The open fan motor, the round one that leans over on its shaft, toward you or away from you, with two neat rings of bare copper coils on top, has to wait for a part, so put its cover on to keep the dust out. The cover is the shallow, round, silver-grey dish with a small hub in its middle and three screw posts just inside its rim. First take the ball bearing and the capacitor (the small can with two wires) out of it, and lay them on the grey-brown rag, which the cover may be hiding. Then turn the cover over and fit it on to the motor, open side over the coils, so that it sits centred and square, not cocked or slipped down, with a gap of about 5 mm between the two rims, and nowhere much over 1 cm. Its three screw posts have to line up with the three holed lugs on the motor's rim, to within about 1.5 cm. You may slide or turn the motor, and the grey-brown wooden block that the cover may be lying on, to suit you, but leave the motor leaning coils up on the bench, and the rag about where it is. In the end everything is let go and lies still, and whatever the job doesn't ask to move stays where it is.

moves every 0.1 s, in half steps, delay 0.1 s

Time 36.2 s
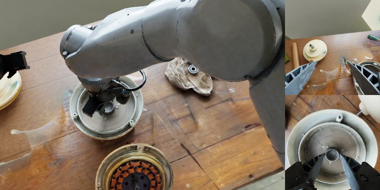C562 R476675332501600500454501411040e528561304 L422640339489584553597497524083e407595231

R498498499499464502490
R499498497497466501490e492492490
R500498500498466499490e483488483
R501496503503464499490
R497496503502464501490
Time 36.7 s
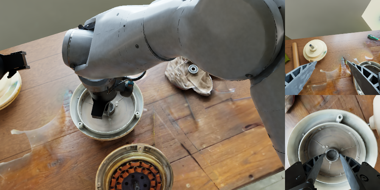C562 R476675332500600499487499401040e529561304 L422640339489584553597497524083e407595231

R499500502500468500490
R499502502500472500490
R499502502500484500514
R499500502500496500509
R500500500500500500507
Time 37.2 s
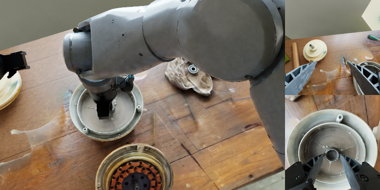C562 R476675332500600499508499400045e528560304 L422640339489584553597497524083e407595231

R500500500500500500500
hold
hold
hold
hold
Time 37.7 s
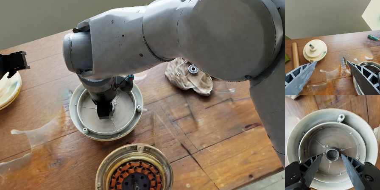C562 R476675332500600499509499400049e528560303 L422640339489584553597497524083e407595231

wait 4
R500488500
R500476500
R499474502
R499474502500500500491
R500472500500500500491
R499468502502500501495
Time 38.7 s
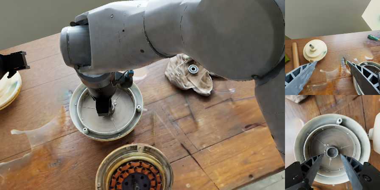C562 R476670332501600499509499400043e529557302 L422640339489584553597497524083e407595231

R499468502
R499470502
R500482500e497486488
R500492500e493492490
hold
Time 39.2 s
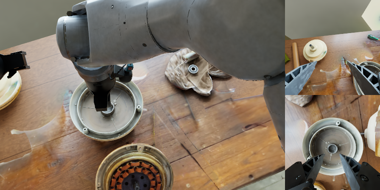C562 R476664332500600500509500400041e530554300 L422640339489584553597497524083e407595231

hold
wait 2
R508500506494506504500e507504508
R530500525480526510500e528508524
R560496556465550519500e558516547
R586490586454568527500e586526562
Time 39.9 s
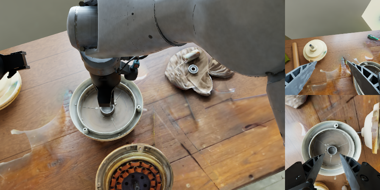C562 R479664334494599489497489401041e534554302 L422640339489584553597497524083e407595231

R608486605449578538500e607536565
R628484619455582545500e618542559
R645484620462576544500e620546547
R646484607472566542500e610546533
R632492586483552532500e590538520
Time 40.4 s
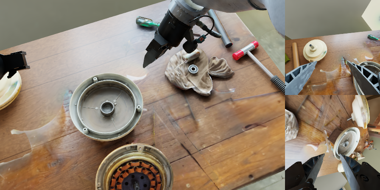C562 R506658358445578470455442432041e557562315 L422640339489584553597497524083e407595231

R594498550492534518500e558524509
R541500521497514507500e525510503
R511502505
hold
hold
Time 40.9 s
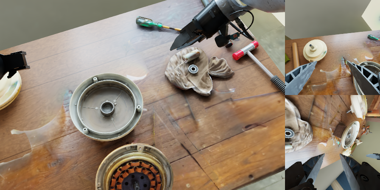C562 R521657367431569478450433445041e569568318 L422640339489584553597497524083e407595231

hold
R489518477491502509500e507514503
R457554416471508535500e520546514
R428582350449520562500e537584519
R431582320436534572500e552608517
R449556335435546569500e558612507
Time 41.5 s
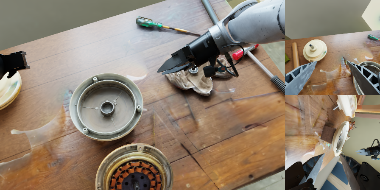C562 R509666349411538474471410466041e573577320 L422640339489584553597497524083e407595231

R473530377447548553500e554596497
R492516426464534530500e538562493
R500508467483514512500e518528495
R502502492497504503500
R500500500
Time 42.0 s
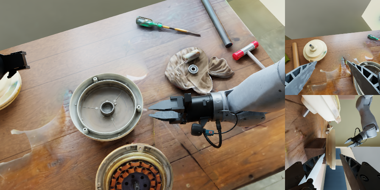C562 R504671327400501494499400501041e582594320 L422640339489584553597497524083e407595231

hold
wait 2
R487500499
R475500497
R468500494501498503500e508514497
R469502490e512520497
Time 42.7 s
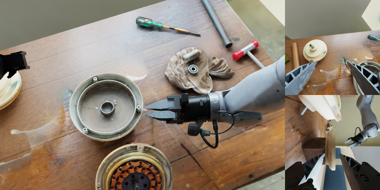C562 R500671327400501494499400500041e582594320 L422640339489584553597497524083e407595231

R487502500501502503500
R489502499
R487502499
R490502498500500500460e508506497
R495502497500498500460e511506496
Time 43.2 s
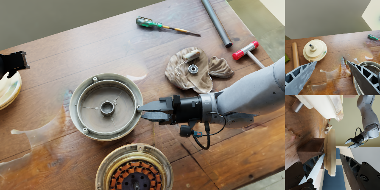C562 R496671327400500495500400499033e583596319 L422640339489584553597497524083e407595231

R502502501500500500474
R502502501500500500477
R502502501500500500477
R500500500500500500477
R500488500
R500476500
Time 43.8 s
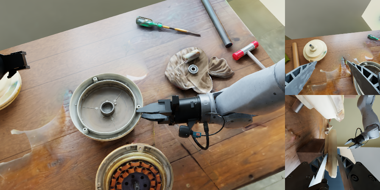C562 R496671326400500494500400499024e584597319 L422640339489584553597497524083e407595231

R500466500
R499466502
R499468502500500500490
R497466501500500496490e526470492
R497462501498500495490e527466488
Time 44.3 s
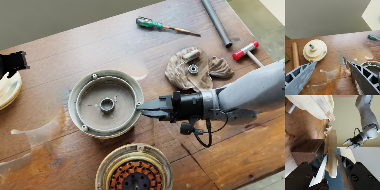C562 R496666326400502494498400500024e587591318 L422640339489584553597497524083e407595231

R498456504499502497490
R498460504499500497490
R498462504499500497490
R498472504
R497472501501500498490
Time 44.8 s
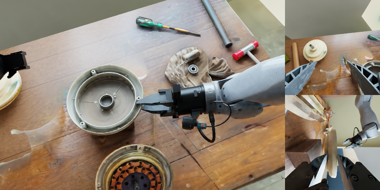C562 R496658326400507494493400501024e593583316 L422640339489584553597497524083e407595231

R498470499500500496490
R497462503500500496490
R498460504500500496490
R499460502499500497490
R497460501499500497490
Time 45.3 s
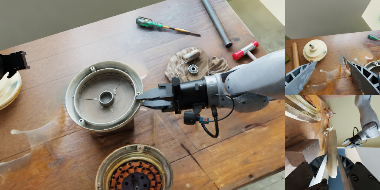C562 R496652326401512494488401502024e596577313 L422640339489584553597497524083e407595231

R497474501
R497484503
R499494502
R498494499
R497494501
R497496501
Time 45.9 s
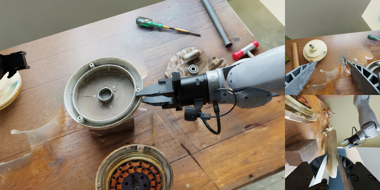C562 R496648326401514494486401503024e597573311 L422640339489584553597497524083e407595231

hold
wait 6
R498498504501502498490e501498498
R494494513503506499490e502494496
R487488527503510497490e502492496
R482482540507514494490e503486495
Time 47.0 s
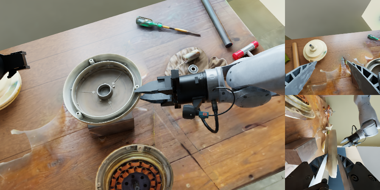C562 R495647329401514497486401502024e597572311 L422640339489584553597497524083e407595231

R476472553510518493490e501482494
R471464562508522493490e502478492
R473458569506526492490e502476490
R476452571504530491490e501472487
R481450570501532489490e502470486
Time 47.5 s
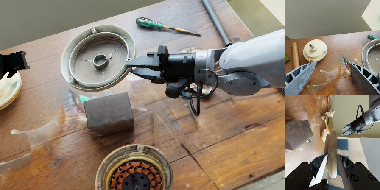C562 R490641345404521520479402501024e598568309 L422640339489584553597497524083e407595231

R485446566495534487490e503468484
R491446558491534485490e504468482
R497444545487532485490e505466480
R503448528480532486490e506466478
R507454508475530486490e505466476
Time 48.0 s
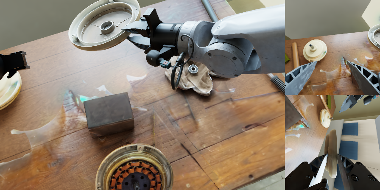C562 R489630361420538546468407521024e599560305 L422640339489584553597497524083e407595231

R509460485470526484490e505466474
R513466462466524484490e506466472
R512466437463520485490e509468471
R513472416458516485490e510470469
R515474397457510484490e510472469
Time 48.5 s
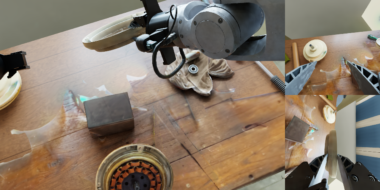C562 R493624353439565546465427558024e600553299 L422640339489584553597497524083e407595231

R517474382455506483490e510474469
R518472372455504483490e510476469
R519470363457502484490e508478468
R521470360458498485490e510480469
R523470365460496486490e509482471
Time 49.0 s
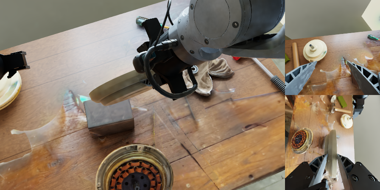C562 R498619320453587515461465585024e602547292 L422640339489584553597497524083e407595231

R523468374464496488490e508486473
R524470386467496489490e508488477
R524472401472494489490e507490479
R519476421477496492490e505492485
R514482441484496492490e503494488
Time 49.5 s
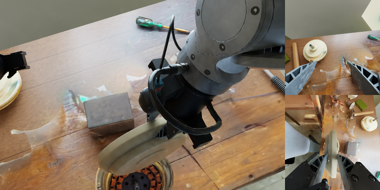C562 R504612290463592486457497590024e604544286 L422640339489584553597497524083e407595231

R511490466491496496490e503496493
R505496485e502500496
R503500495
R502500496
R503500497
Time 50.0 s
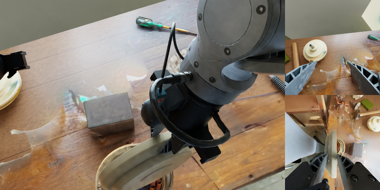C562 R505610284465592480455502589023e604543285 L422640339489584553597497524083e407595231

R503500497
R503500497
hold
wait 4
R494516493496502500490e492496503
R484556482483504499490e470486513
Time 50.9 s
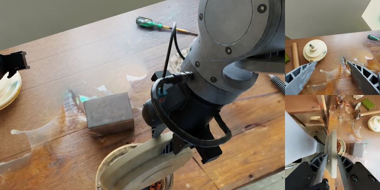C562 R506610284465591479455503589023e603543285 L422640339489584553597497524083e407595231

R478604468469512495490e439474527
R480636462461526489490e418472535
R490642465465536486490e410478538
R504626478474538486490e419486533
R513586486484528488490e444492520
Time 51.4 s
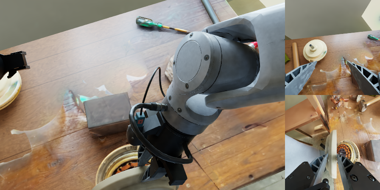C562 R499636277460584464475528593023e590538291 L422640339489584553597497524083e407595231

R512540492493512492490e472496509
R506512496
hold
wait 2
R497508501493500497490
R493512506488500497490
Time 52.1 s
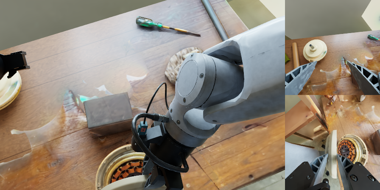C562 R501644276461584463485534593022e584538294 L422640339489584553597497524083e407595231

R494520513488500497490
R497524516490500498490
R497526516490500498490
R498516510494500499490
R499516511492500498490
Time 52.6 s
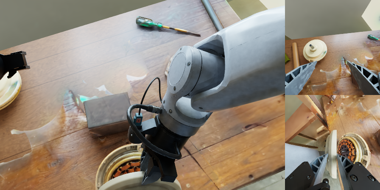C562 R500648279462581455485542589022e579542300 L422640339489584553597497524083e407595231

R498518514489498499490
R495522520491498500490
R497518521487498499490
R498512523484498497490
R495514529484500497490
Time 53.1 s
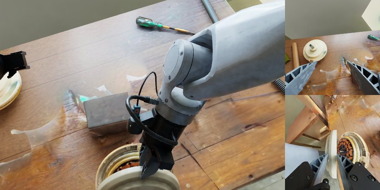C562 R499652283464577447484551585022e575547305 L422640339489584553597497524083e407595231

R496512522487500499490
R497512521488498497490
R496512522488498497490
R494514522487500499490
R495514520489500499490
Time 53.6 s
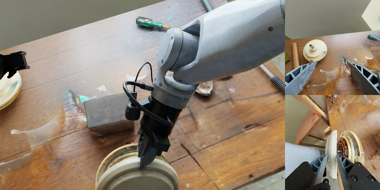C562 R498654288466570437484562577022e571553310 L422640339489584553597497524083e407595231

R496512518492498498490
R496510518494498499490
R497510516494500499490
R495510515495500497490
R495510515496500498490
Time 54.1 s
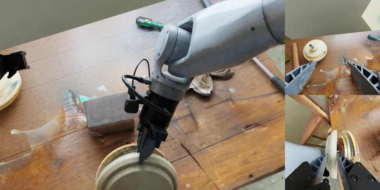C562 R498656291467564431483568571022e567558314 L422640339489584553597497524083e407595231

R495510515496500498490
R497510516496500500490
R497510516
R496508514498500499490
R496508514
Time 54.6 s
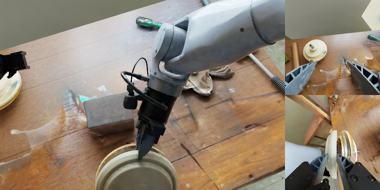C562 R497658293468560427484572567022e565562316 L422640339489584553597497524083e407595231

R496508514498500499490
R498508514
R498508514498500499490
R497508516
R495510515498500499490
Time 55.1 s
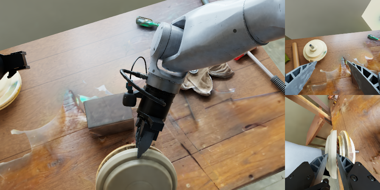C562 R497659294468558425484575564022e563565317 L422640339489584553597497524083e407595231

R495508515
R496508514500500500490
R497504512
R498504510
R498502508
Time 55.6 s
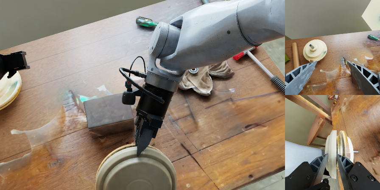C562 R497660296469556423484577562022e561567318 L422640339489584553597497524083e407595231

R498502508
R498502508
R498502508
R497502505
R498500504
R498500504
R498500504
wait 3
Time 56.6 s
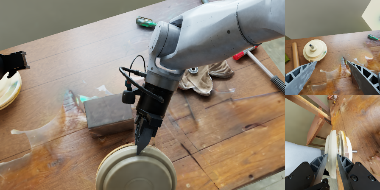C562 R497660297469557424484576563023e561567318 L422640339489584553597497524083e407595231

hold
R498502504
R499508506
R500510509501502498490
R501510507
R500508504
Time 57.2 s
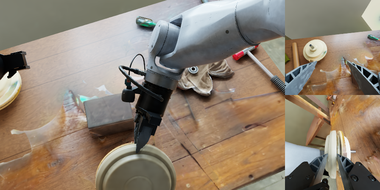C562 R496661298468558425484575564023e561568318 L422640339489584553597497524083e407595231

R501508503
R503506499499500497508
R503504499
R503502499
R503500497
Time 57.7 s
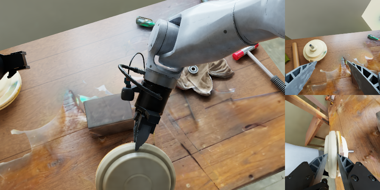C562 R496662300468559425485575565024e560569318 L422640339489584553597497524083e407595231

R504498502496500498509
R502496505
R501490507496498498514
R503486508
R503490503496498498494
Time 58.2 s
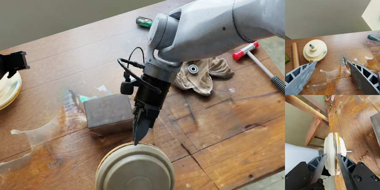C562 R495661303468559426485574565033e560569318 L422640339489584553597497524083e407595231

R507490503496498498511
R512486508496498498516
R514484513498500499512e515500500
R516484514e517502501
R514480513
